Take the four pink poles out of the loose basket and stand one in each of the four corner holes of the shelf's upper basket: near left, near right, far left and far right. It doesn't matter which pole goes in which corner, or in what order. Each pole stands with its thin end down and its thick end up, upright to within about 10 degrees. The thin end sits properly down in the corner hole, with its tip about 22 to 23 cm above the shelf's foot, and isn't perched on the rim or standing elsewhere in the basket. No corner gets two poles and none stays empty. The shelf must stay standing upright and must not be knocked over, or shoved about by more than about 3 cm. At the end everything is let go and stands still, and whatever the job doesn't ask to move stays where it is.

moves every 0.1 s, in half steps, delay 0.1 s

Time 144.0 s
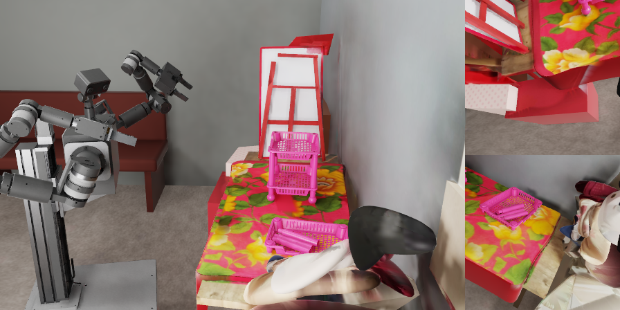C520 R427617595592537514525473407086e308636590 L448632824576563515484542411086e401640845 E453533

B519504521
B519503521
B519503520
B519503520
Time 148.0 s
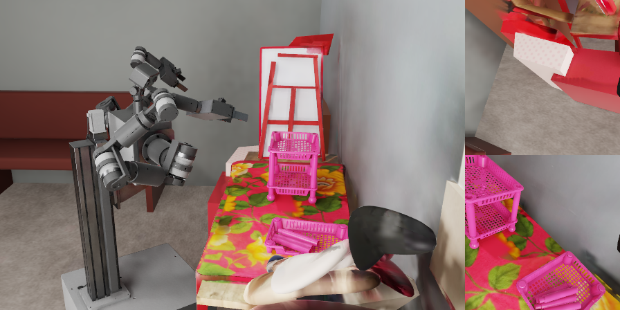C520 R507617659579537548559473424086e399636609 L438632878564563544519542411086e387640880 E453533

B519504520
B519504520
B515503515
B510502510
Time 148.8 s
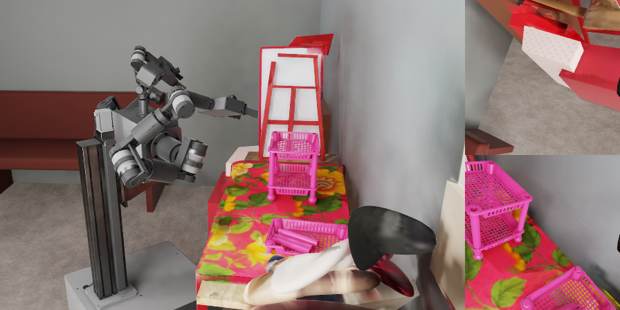C520 R515617670577537552563473427086e410636614 L435632885562563547524542412086e384640884 E453533

hold
R505506497501500506460
R511512494505502513460
R526528488510504529475
R538544484513506540489
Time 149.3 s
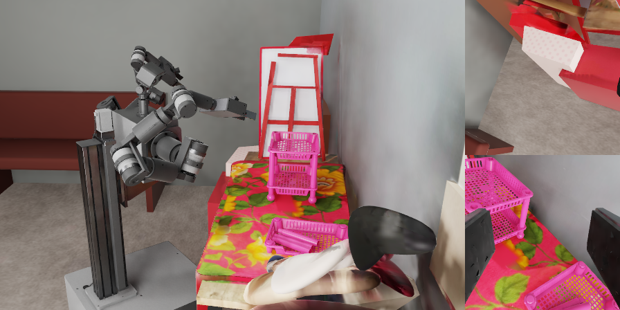C520 R517619668574542552564480426048e412632614 L435632885562563547524542412086e384640884 E453533

R548556478513510550495
R554562474514514558500
R556564476513516561500
R554564476510518559500
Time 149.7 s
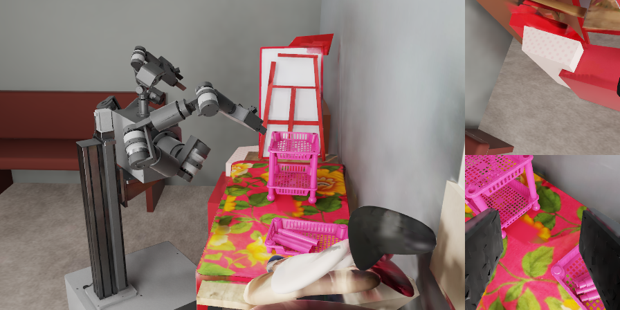C520 R528631664559562552558512420041e424617615 L435632885562563547524542412086e384640884 E453533

R554566474508522560500
R555566472504524560500
R554568474500524559500
R554570474498526558500
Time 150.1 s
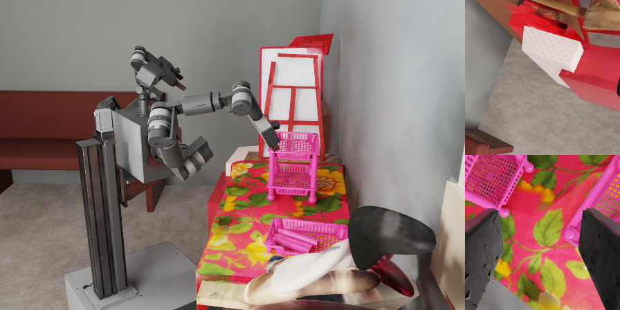C520 R539644658535580548533537413041e447601620 L435632885562563547524542412086e384640884 E453533

R552574475495530556500
R550578473493530555500
R546584474489530553500
R546590474485532554500
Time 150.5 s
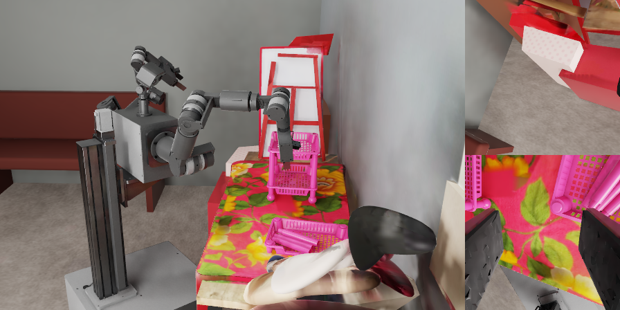C520 R551660652509591540497540408041e476596629 L435632885562563547524542412086e384640884 E453533

R539604473482532551500
R533616475480532549500
R520622479480528541500
R508626482483524534500
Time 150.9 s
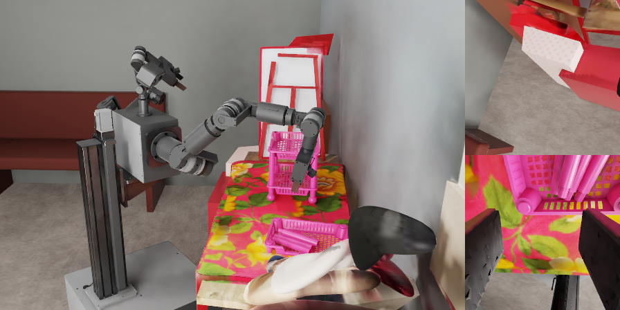C520 R559682647483595528463520409041e505604639 L435632885562563547524542412086e384640884 E453533

R501604485485518526500
R501586487488514519500
R503556493492508512500
R499536494494504509500
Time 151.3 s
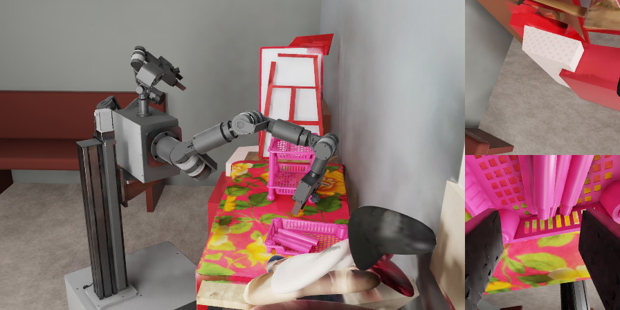C520 R560702645470593521450503414041e519615645 L434632885562563547524542412086e383640884 E453533

R500516498
hold
hold
hold
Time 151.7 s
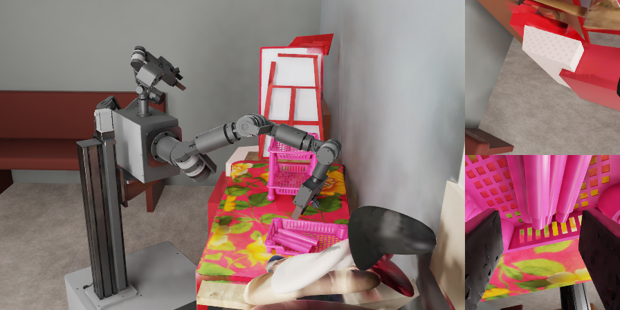C520 R560706644467592519449500414041e522618646 L434632885562563547524542412086e383640884 E453533

R498512502
R495528505
R490554510
R487576515
R486572513
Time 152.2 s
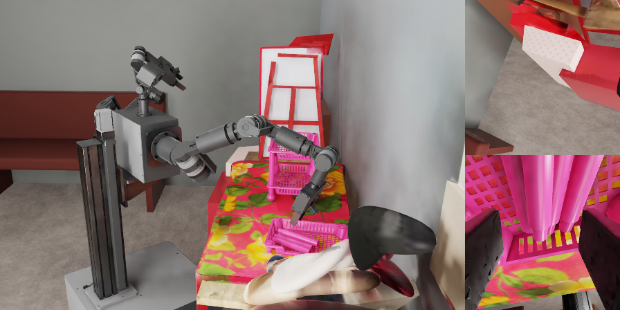C520 R559715646467592520448500415041e522619646 L434632885562563547524542412086e383640884 E453533

R489558508502500500500
R493542506
R493532504
R496516503
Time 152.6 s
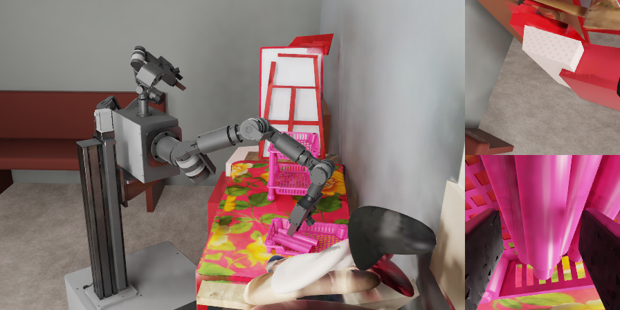C520 R557726648468592520448501414041e524622648 L434632885562563547524542412086e383640884 E453533

hold
hold
hold
R500504498
R500508498
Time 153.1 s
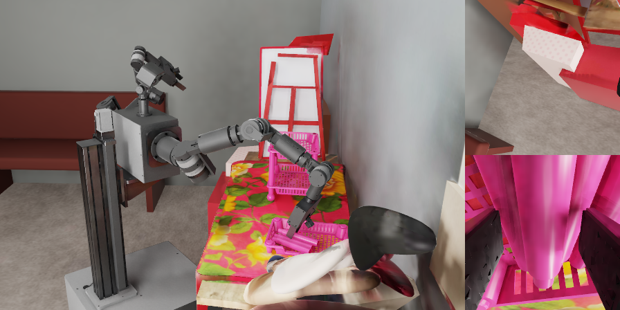C520 R557727648467592520448501414041e525622648 L434632885562563547524542412086e383640884 E453533

R500504498500500500495
R500500500500500500495
R500500500500500500494
R500500500500500500494
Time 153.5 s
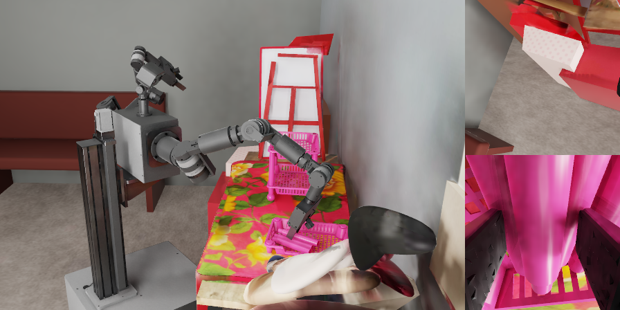C520 R557728647467592520448501414036e525623648 L434632885562563547524542412086e383640884 E453533

R500500500500500500494
R500500500500500500494
R500500500500500500494
R500498500500500500494
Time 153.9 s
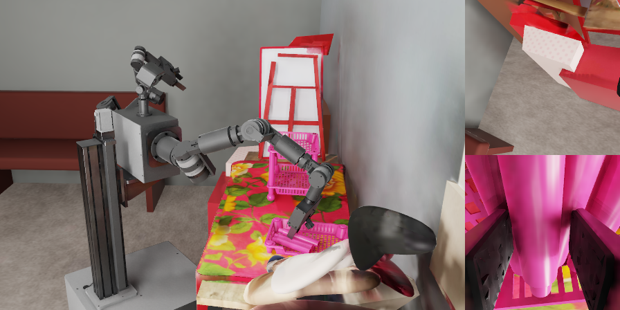C520 R557728647468592520448501414029e525623648 L434632885562563547524542412086e383640884 E453533

R500498500500500500494
R500500500500500500494
R500500500500500500494
R500498500500500500494
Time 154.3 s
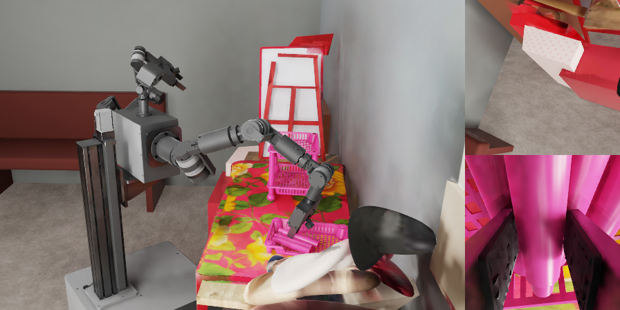C520 R557728648468592521448501414024e525623648 L434632885562563547524542412086e383640884 E453533

R500498500500500500495
R500500500500500500507
R500486500
R500472500502500498500
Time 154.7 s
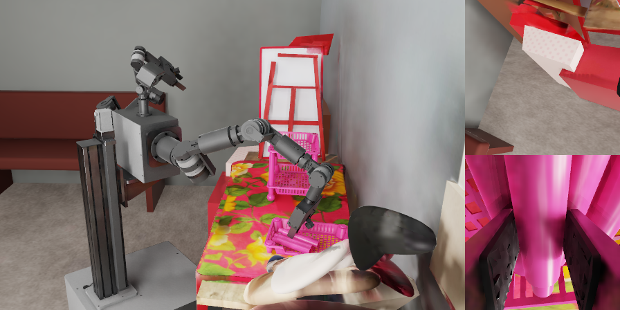C520 R557728648468592521448501414023e524622647 L434632885562563547524542412086e383640884 E453533

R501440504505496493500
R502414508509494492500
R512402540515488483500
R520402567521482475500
